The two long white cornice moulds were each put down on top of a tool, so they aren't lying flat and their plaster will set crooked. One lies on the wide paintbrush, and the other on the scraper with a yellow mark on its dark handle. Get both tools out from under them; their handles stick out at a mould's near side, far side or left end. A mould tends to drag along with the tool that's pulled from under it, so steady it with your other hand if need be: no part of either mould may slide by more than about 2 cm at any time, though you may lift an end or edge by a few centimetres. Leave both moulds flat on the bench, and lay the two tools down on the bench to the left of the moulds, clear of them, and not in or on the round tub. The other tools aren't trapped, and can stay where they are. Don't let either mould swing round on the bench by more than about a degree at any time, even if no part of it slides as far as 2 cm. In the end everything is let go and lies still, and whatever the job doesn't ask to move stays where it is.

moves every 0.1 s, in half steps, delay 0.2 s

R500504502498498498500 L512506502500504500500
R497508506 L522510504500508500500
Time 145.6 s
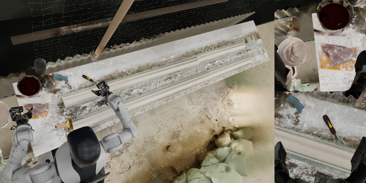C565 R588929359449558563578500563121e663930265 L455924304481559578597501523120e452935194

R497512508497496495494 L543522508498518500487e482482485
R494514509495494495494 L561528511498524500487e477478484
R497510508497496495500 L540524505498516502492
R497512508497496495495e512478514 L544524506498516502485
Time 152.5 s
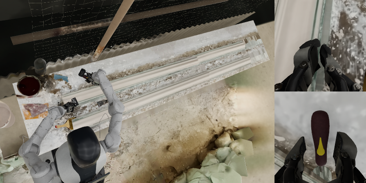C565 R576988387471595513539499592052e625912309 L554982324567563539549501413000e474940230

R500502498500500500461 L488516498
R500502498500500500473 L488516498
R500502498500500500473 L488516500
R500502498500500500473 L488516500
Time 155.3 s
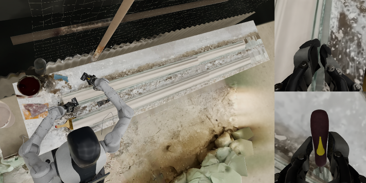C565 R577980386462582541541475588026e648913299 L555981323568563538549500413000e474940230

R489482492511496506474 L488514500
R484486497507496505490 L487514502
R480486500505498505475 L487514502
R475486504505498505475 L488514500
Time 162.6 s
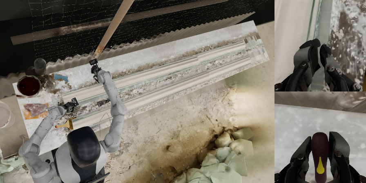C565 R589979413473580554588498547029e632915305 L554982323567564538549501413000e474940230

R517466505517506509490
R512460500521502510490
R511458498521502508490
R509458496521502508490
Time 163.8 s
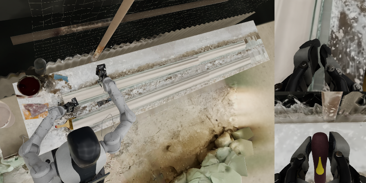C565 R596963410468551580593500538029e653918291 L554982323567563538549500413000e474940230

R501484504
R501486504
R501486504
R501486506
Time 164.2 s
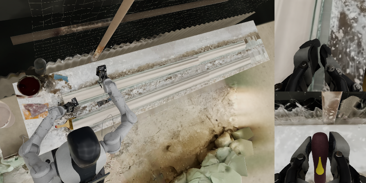C565 R596961409467547582593500538029e655918289 L554981323567563538549500413000e474940230

R501486506
R501488504
R501488504
R499492504
R500494502
R500496502
R500496502
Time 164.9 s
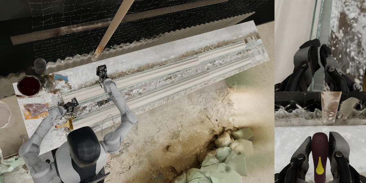C565 R596960409467546582593500538029e655918289 L554981323567563538549500413000e474940230

hold
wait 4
R500500502
R497498506
R496500509
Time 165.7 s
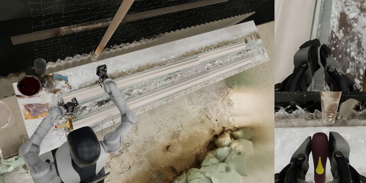C565 R596960410467545583593500537029e655918289 L554981323567563539549501413000e474940230

R494502513502500500490
R491506515
R491510515496500499490
R491514517494500499490
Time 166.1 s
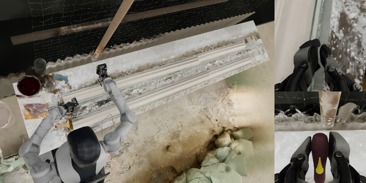C565 R596958412467544584593500537029e653918291 L554981324567563539550500413000e474940230

R489516516494500497490
R489526516491500496490
R489534514487498496490
R493528507489498496490
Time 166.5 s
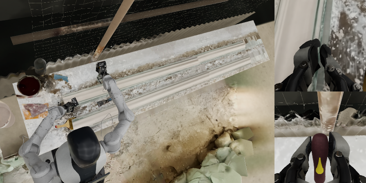C565 R594957417467545583593500537029e649919294 L554981324567563539550500413000e474940230

R495514505491500494490
R495506505491500494490
R494496501494500497490
R499494496
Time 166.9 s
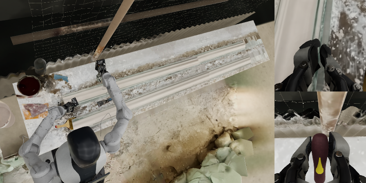C565 R593958420468549581593500537029e645919297 L554981324567563539550500413000e474940230

R499506492
R501514492
R501518492
R501520492
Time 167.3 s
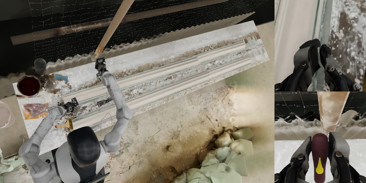C565 R592954421468550581593500537029e644917298 L554981324567563539550500413000e474940230

R501520492
R501520492
R501516492
R501512494
R500508498
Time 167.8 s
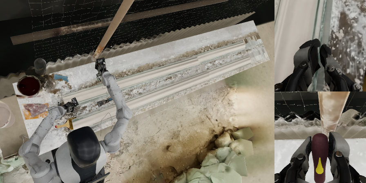C565 R592955421468550580593500537029e645917298 L554981324567563539550500413000e474940230

hold
hold
hold
hold
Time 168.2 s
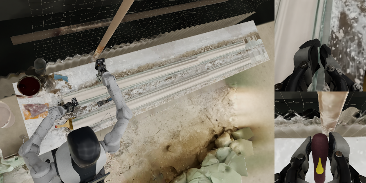C565 R592956420468551580593500537029e645917298 L554981324567563539550500413000e474940230

R495496493 L504494501
R492492486 L506490501
R481486468498498500490 L507474497
R476484455 L509456496
R467486443496498499490 L500448486502502498514
R465494437494500497490 L490452476502502498506
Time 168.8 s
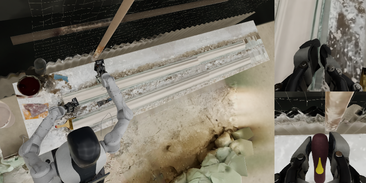C565 R590955416469552579593500537029e647917296 L555979323567564538550500413000e474940229

R467494445494498497490 L490460476
R465500445494498499490 L486468463502506498504
R468506441492500497490 L478470451503510496508
R461510434491498496490 L473474448500510498506
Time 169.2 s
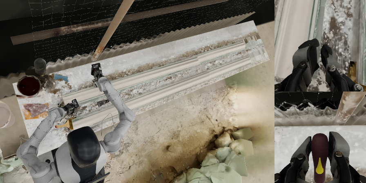C565 R583954404469556577593500537029e651917294 L554970318568563537548500412004e470939227

R463508436492498497490 L473478444500512498516
R465506437492498497490 L472482442503514496515
R463508434492498497490 L468488441503514496509
R476504461 L482492464503508496500
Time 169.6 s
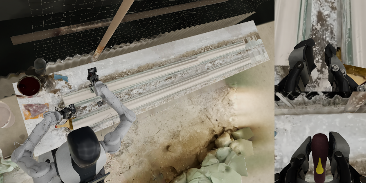C565 R576956391471562573593500537029e653917292 L549966306572562532540500408020e463938220

R476504461494498497490 L482492464503508496515
R473506448492500497490 L477488449501514496515
R458504438492496497490e491516496 L468490441501514496509
R474502463e491516496 L484494467502508498500
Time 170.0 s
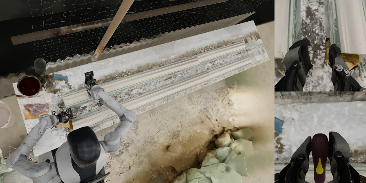C565 R571957381473566570593500537029e653918292 L544964297576559526532500405035e456936213

R474504463496498501490 L487496471500506498511e470476486
R472504450494502499490 L486490465502510498511e462468485
R461506436492498497490 L477494459502512500506
R473502461496496499490 L490494476500508498500
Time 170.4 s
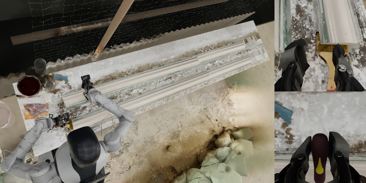C565 R566959372473569567593500537029e651920292 L540962289579557521526500403046e450933208

R476502465496498499490 L492496486
R472510452494500497490e478524498 L492494486502504498500e481478495
R465512445494498497490e476530496 L493496484e476474498
R470520452494500501490 L496500491
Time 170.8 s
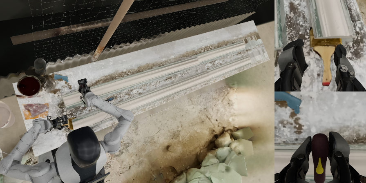C565 R560960362475573564593499538029e649921292 L537962284580557518521500402050e446929205

R476524461
R480526466496498499490 L502496500
R486516477e486528485 Le488484510
R490514486e485534479 Le486482510
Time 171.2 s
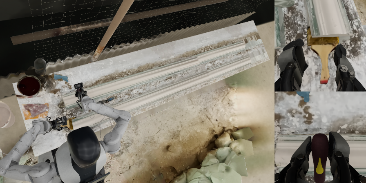C565 R555965353475575561593500538029e645926291 L537962282581557517520501402050e443926204

R492518486
R494518487
R495512493
R495510493e489526480
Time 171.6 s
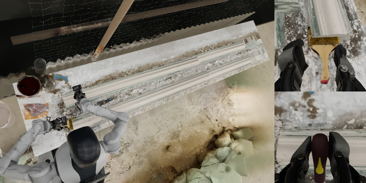C565 R553968350475576560592500539029e643931288 L537961282580557517520501402050e442924205

R497508495e488530477 Le488480510
R497510493 Le486478512
R499510496 L496502501
R497508495
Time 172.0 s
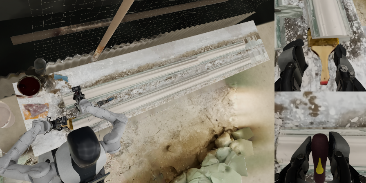C565 R552970348475576560592500539029e641935286 L537961282581556517520501402050e441923206

R498504500e490518486
Re492516486
hold
hold
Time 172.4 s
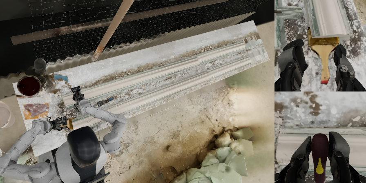C565 R551971347475576560592500539029e641937284 L537961282581557517520501402050e441922207

hold
hold
hold
R502504500
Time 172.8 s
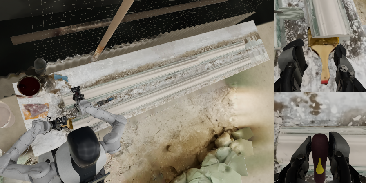C565 R551972347475576560592500539029e640937283 L537961282581557517520501402050e440922207

R500508500
R500516498
R501520496498500498490e488522477
R501520492e486526475
R502520488496502501490
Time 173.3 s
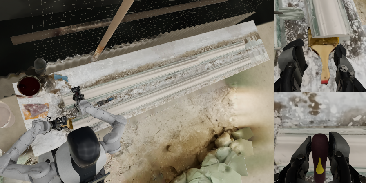C565 R552973348475575561592499539029e640938282 L537961282581557517520501402050e440922207

R507516485496502499490
R507510481496500497490
R509510473494498497490e502512478
R509510471494500499490e501516472
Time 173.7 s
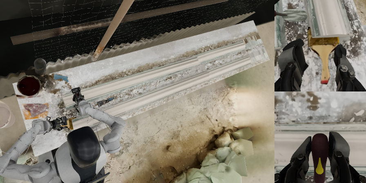C565 R553977346476577559593500538029e639941278 L537961282581557517520501402050e440922207

R510510469494500501490
R511508472496500499490
R511508472496500497490
R509508471496500497490e504510478
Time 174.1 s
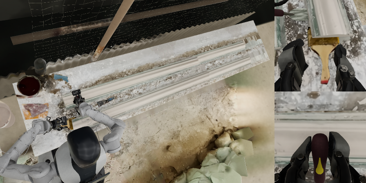C565 R555978340477579556592500538029e640943274 L537961282581557517520501402050e440922207

R509506473e503512472
R509502473
R505490481506500503490
R504480489511500506490
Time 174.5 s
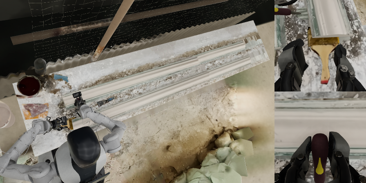C565 R557980335478581555593499538029e642944271 L537961282581557517520501402050e440922207

R504474491513500506490e507512459
R506474491515500505490e505516452
R504474491515500507490
R502474490513498506490
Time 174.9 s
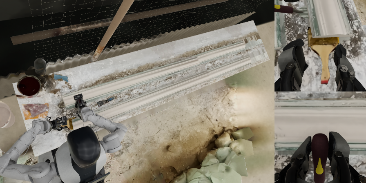C565 R558975333476575562593499538029e644945265 L537961282581557517520501402050e440922207

R502478490511500506490e501510458
R501482494509500506490e492516454
R501490496
R500494498
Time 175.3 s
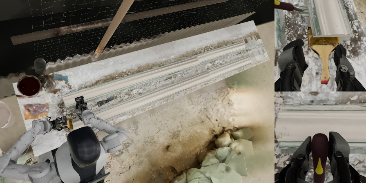C565 R558971332473568568592499538029e645946258 L537961282581557517520501402050e440922207

R498496498
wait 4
L496506497497500504500
L493510495496500509500
L485522493496500520500
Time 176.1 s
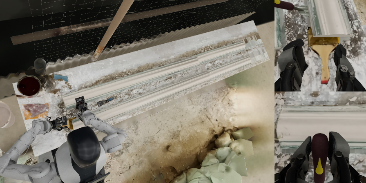C565 R559970331472567569592500538029e645947255 L537961282580557517520501402050e440921207

L480528488495502528500
L478530486494502533500
L478532486494502533500
L480530484494502533500
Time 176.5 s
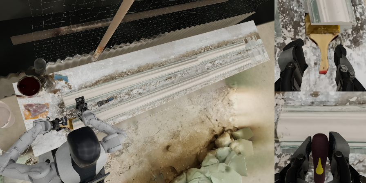C565 R558970331472567569592500538029e645947255 L532967281569570515521500402050e440920209

L478532486494502533500
L482532487494502532500
L482534487494502532500
L490534490496504524500
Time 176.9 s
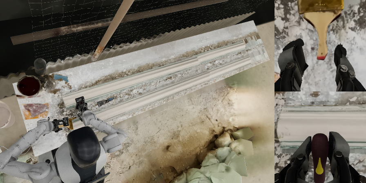C565 R558970331472567569592500538029e645947255 L526975278549587511521500402050e440919214

L497530493498502514500
L498522498499500508500
L502518498e500492512
L504520499e498492510
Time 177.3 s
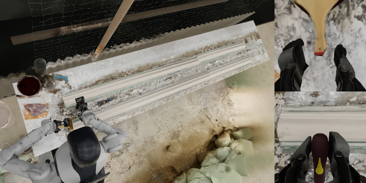C565 R558970331472567569592500538029e645947255 L523982276535593508520501402050e442920218

L500518500
L500516500
L502510498
L505510497
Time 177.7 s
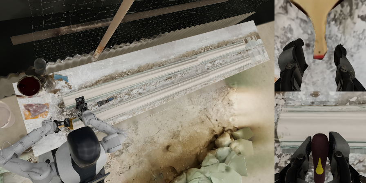C565 R558970331472567569592500538029e645947255 L523985277534594508520501402050e442919220

L507510497
L505512497
L504508499
L504506499
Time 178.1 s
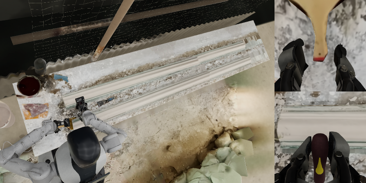C565 R558970331472567569592500538029e645947255 L523987277534594508520501402050e443920219

L504504499
L505504497498502500460
L505502497498502500460
L502502498500500500463
